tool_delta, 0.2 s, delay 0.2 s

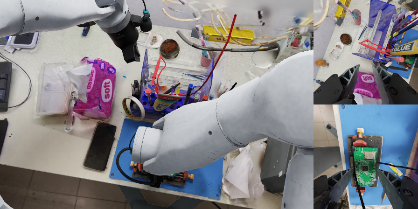R 13 749 114, 5 100 2, 19 -3 98, 55. L -62 582 395, 23 97 6, 20 1 -98, 32. Camera 790, 0 92 39, 100 0 0

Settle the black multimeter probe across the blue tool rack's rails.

R500489503503499499489 L537489495498507501501
